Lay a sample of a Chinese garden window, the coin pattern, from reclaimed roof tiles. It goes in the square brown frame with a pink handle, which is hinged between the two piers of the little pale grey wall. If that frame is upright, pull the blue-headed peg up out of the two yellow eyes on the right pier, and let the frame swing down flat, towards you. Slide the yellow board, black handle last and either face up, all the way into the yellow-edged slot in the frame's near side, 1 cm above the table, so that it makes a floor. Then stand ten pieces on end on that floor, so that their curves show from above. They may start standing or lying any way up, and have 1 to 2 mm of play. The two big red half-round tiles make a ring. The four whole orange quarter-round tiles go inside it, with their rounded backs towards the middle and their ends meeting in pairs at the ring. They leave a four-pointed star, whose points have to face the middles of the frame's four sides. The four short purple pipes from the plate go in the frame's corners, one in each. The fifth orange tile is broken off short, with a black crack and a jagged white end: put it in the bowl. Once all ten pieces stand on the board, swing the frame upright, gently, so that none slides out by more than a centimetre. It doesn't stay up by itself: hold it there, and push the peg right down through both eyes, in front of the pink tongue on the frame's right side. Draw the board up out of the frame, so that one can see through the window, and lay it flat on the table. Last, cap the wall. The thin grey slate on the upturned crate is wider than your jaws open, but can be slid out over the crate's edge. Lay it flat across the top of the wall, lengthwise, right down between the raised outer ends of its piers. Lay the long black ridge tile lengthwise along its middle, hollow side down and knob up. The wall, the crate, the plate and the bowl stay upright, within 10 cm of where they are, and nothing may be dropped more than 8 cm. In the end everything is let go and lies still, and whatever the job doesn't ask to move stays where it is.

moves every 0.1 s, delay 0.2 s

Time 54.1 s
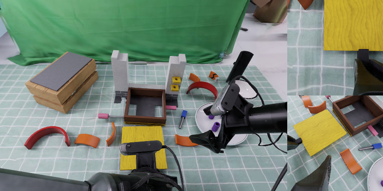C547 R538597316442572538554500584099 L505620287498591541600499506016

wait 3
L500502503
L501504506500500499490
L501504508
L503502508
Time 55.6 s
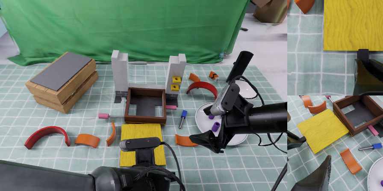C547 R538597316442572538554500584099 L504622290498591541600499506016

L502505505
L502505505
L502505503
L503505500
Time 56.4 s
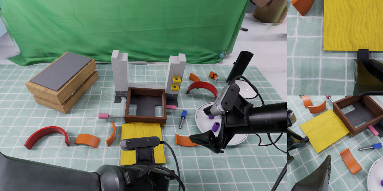C547 R538597316442572538554500584099 L504624292498591542600499507016

L508501500
L510500500
L511499499
L511498499499502500490
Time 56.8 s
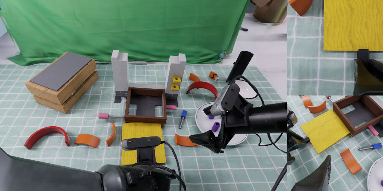C547 R538597316442572538554500584099 L505624293498590543600499507016

L505498500499503500490
L500499502499504500490
L496499502499505500490
L495499502499506500490
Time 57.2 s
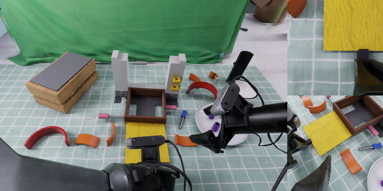C547 R538597316442572538554500584099 L507624293499591542600499505016

L494500503500507499490
L494500503500507499490
L494499504500505499490
L495498505499503499490
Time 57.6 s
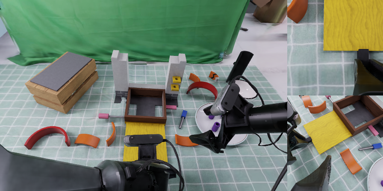C547 R538597316442572538554500584099 L505624294500591542600500501016

L497498503
L499498501
hold
hold
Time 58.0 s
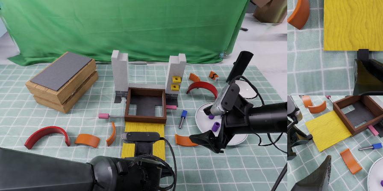C547 R538597316442572538554500584099 L503624296502591542600500496016

hold
hold
hold
hold
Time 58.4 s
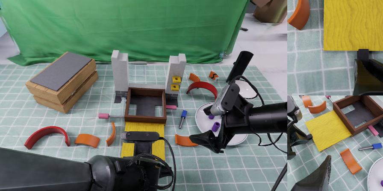C547 R538597316442572538554500584099 L503624296502591542600500496016

hold
hold
L500500510500500501490
L501500521
L502499530
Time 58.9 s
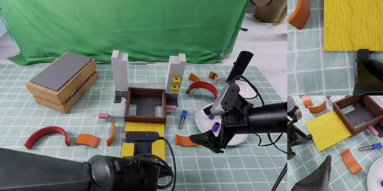C547 R538597316442572538554500584099 L503624296503591542600499496016

L503500534
L503500535
L503500535
L504500535
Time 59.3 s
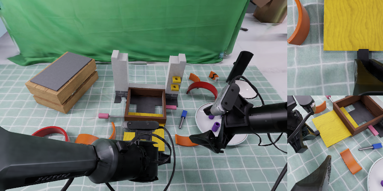C547 R538597316442572538554500584099 L503623304502591541600499496016

L504500534
L503500524
L503500521
L503500519
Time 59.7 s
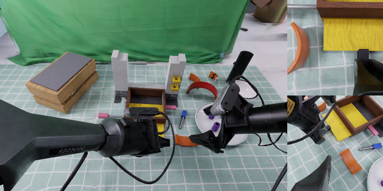C547 R538597316442572538554500584099 L504623315502591541600499496016

L503500519501500501490
L502500514
L503500511
L502500510
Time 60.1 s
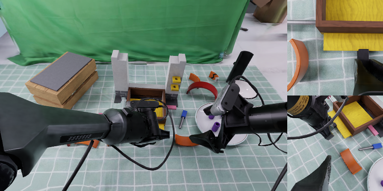C547 R538597316442572538554500584099 L504623321502591541600499497016

L502500508
L502500508
L502500509
L502500510
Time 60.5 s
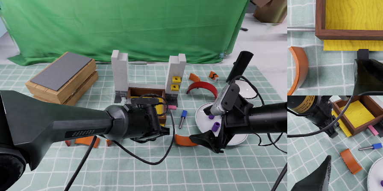C547 R538597316442572538554500584099 L505623323502591542600499497016

L502500510
L502500507
L502500504
L502500503
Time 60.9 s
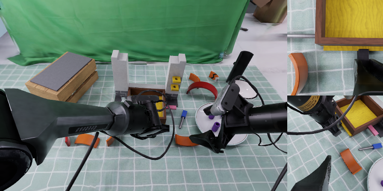C547 R538597316442572538554500584099 L505623326502591542600499497016

L502500502
L501500502
L501500502
hold
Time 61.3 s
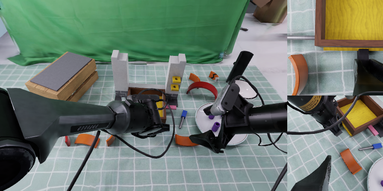C547 R538597316442572538554500584099 L505623326501591541600500497016

hold
hold
hold
hold
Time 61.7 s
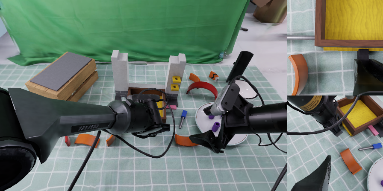C547 R538597316442572538554500584099 L505623326501591541600500497016

L500500501500500500517
L500500501500500500517
L500500500500500500514
L499500498
L499501498
L499501498
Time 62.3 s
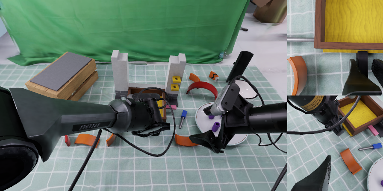C547 R538597316442572538554500584099 L505623327501591542600500497032

L499501498
L499491495
L498481492
L491471491
L486465489499497500500
L475471491498495500500
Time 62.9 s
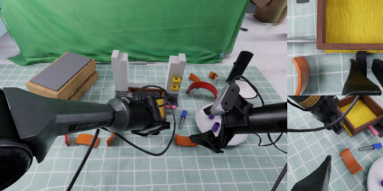C547 R538597316442572538554500584099 L505621327501591542600500496032

L464479494497493500500
L457485496497492501500
L468491497498494501500
L469492495498494500506
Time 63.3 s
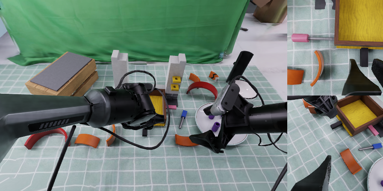C547 R538597316442572538554500584099 L497610325500591542600500500032

L466492493497493500506
L459490492497492499500
L467492494498493499500
L467496492498493500500
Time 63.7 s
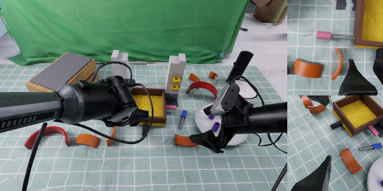C547 R538597316442572538554500584099 L486607324497591540600501507037

L464498490497492500500
L458498488497491499500
L466498491497492499500
L467502490497491499500
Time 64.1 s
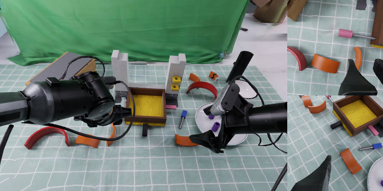C547 R538597316442572538554500584099 L474605322494592539599501515037

L465505490497490499500
L461507488497489499500
L469506490498492499500
L475506491499493498500
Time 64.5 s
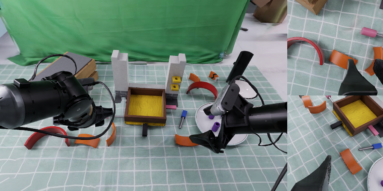C547 R538597316442572538554500584099 L464606320491593536597501523037

L480506493499493497500
L482506494500493497500
L485506495500494497500
L488505496500495497500
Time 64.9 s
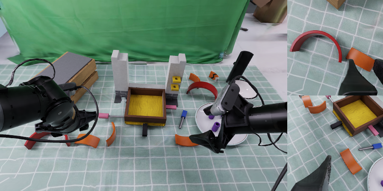C547 R538597316442572538554500584099 L452608316486594532594502533037

L494503498500497498500
L496502498500497498500
L496502498501497498500
L494502497501497498500
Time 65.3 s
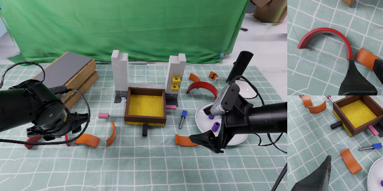C547 R538597316442572538554500584099 L448610315485594530593502538037

L494503497501497497500
L495502498500497497500
L497502499500497498500
hold
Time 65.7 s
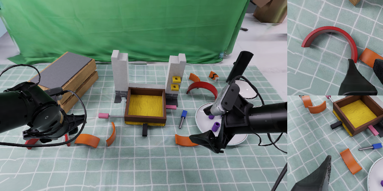C547 R538597316442572538554500584099 L445610314485594530592502540037

hold
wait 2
L500508503
L499514506501498498500
L499516507
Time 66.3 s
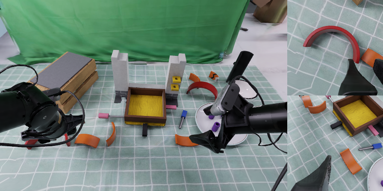C547 R538597316442572538554500584099 L444611314485594529591501541037

L499516506
L499513505
L498512505
L498509504
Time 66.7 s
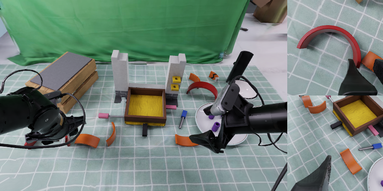C547 R538597316442572538554500584099 L444615315487595530590499543037

L498509503
L498509503
L497510503
L497509503
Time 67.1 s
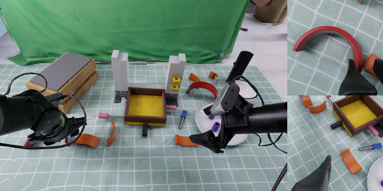C547 R538597316442572538554500584099 L444618316487595530590499543037

L498507502
L499504502
L499503501
L499502500
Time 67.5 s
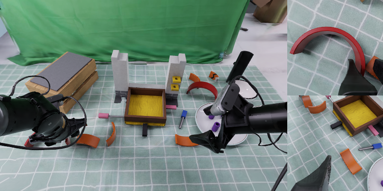C547 R538597316442572538554500584099 L444620317487594530590499543037

L499502501499500500463
L499502501499500500463
L499502501499500501478
L501500501500500500494
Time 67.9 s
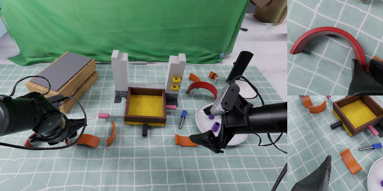C547 R538597316442572538554500584099 L443620317487595530590499543016

L501500501500500500494
L500500500500500500494
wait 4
L500488500
L500476500
L514469508500507500494
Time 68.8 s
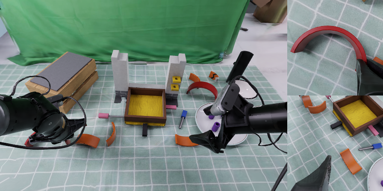C547 R538597316442572538554500584099 L443620317487595530590499544008

L528467515500513500494
L543470521500520500494
L552474522500524500494
L559478519499527501494
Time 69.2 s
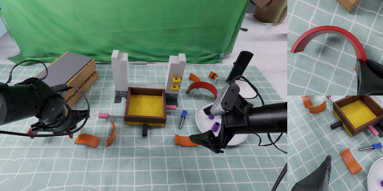C547 R538597316442572538554500584099 L448612321489594531593499535008

L563478516498528501494
L568477511499530501494
L572477507499532500494
L574477502499532500494
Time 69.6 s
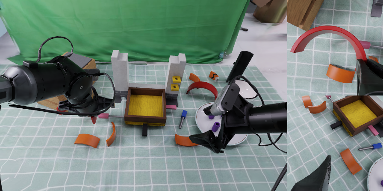C547 R538597316442572538554500584099 L468605330498594533600500506008

L576478500500532499494
L577481501500530499494
L576485503500528499494
L563495512500519499494
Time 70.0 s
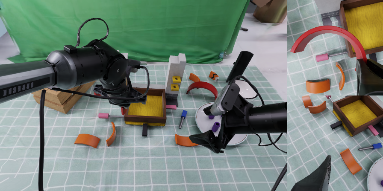C547 R538597316442572538554500584099 L492599333510594532595500470008

L550504519499510499494
L533511519499504500494
L522514515
L513514506
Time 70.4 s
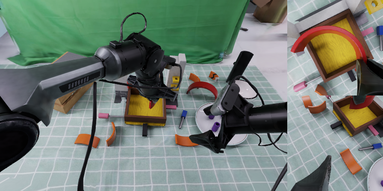C547 R538597316442572538554500584099 L511599339517594530587500452008

L508514501
L505506499
L505499499
L504495498
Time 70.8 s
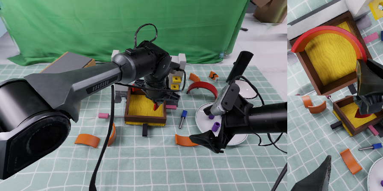C547 R538597316442572538554500584099 L515607343515595528587500451008

L504494498
L504494498
L504494498
L504494498
L503494498
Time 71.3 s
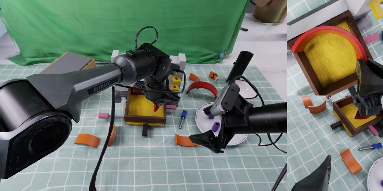C547 R538597316442572538554500584099 L516608343515595528587500451008

L502495499
L501496500
hold
hold
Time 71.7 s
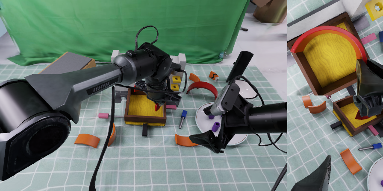C547 R538597316442572538554500584099 L516607343516594528587500451008

hold
L500502499499498501494
L501504499499495502494
L501507499499496502494
L500510499499497502494
L497512500499499503494
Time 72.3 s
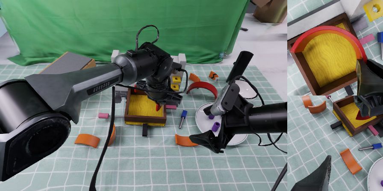C547 R538597316442572538554500584099 L518606342517594529588498452008

L498512502499499503494
L500513504
L500511505
L502509506
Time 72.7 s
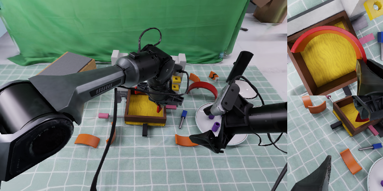C547 R538597316442572538554500584099 L518608342516595528589498454008

L503507507
L502506506
L501507504
L500508502
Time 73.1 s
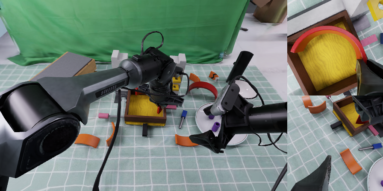C547 R538597316442572538554500584099 L519610343515595527589499454008

L500507502
L500506502
L500506502
L500506502
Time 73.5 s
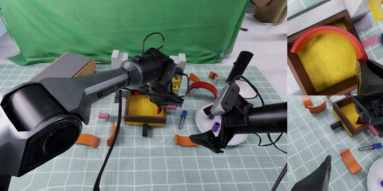C547 R538597316442572538554500584099 L519611343515595527589499454008

L500505502
L500503501
hold
hold
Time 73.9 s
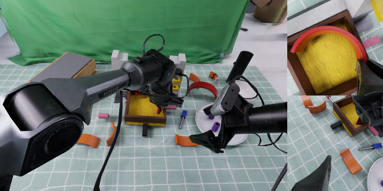C547 R538597316442572538554500584099 L519612344515595528589500454008

hold
hold
L500500500500499500514
L500500500500499500509
L500500500500500500505
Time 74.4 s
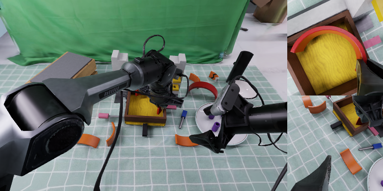C547 R538597316442572538554500584099 L519613344514595528589500454008

hold
hold
hold
R500496512500499500500 L498488498
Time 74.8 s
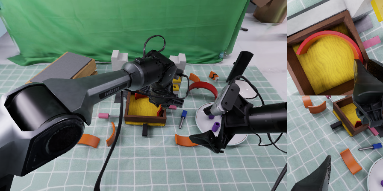C547 R538597316442572538554500584099 L519613344514595528589500454016

R500492523500497500500 L497476495
R503488541500495499493 L481468501507496500500
R508487553500493498493 L467462507514492501500
R515490561500492497491 L455463511521490499500
R520494563499492497494 L450465513525490498500
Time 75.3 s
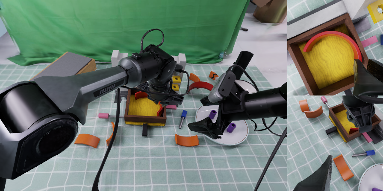C547 R538594326440572536551499586094 L516607343514594532590502456016

R528502561498492496492 L453468505525494495500
R533507559497493495494 L456469499525498493500
R540514553496493494492 L464475486521503491500
R545519549496494493494 L470481476518507490500
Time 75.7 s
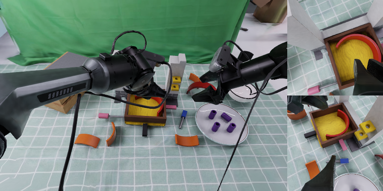C547 R544592349439573531543497590083 L501596345511582556593511465016

R547523540495495493493 L476491461513511489500
R546524533495496494495 L481499451509514488500
R538520522495497495500 L486508446504515489500
R530516514496498496500 L489513444501515490500
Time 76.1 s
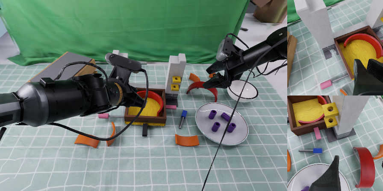C547 R557599366442578525536497593073 L491591335525568569590509458016

R518509505497499497500 L492513455499512493500
R509504500 L493511466498509495500
R505501498 L496505482499504497500
R504500499 L497502492
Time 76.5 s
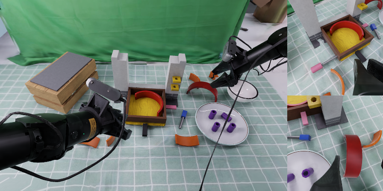C547 R565604371445581521534499594072 L488595318542564564583502444016

R504500499 L497500499
R504500499 L497500500
R503500499 L497500500
R502500499 L497501500
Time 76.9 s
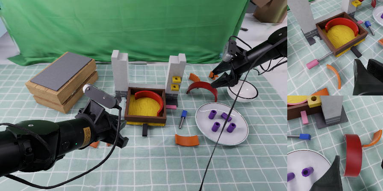C547 R565604371445581520533499594072 L488595315545563563581500441016

L497501500
L498500500
hold
hold
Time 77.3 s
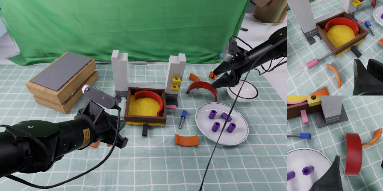C547 R566604371445581520534499594072 L488596314545563563581499442016

hold
hold
R497508502500502500500
R495515503
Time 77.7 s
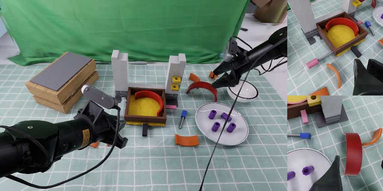C547 R566604371445581520534499594072 L487595314545563563581499442016

R493518504499503500500
R491518506
R490515505
R490513505
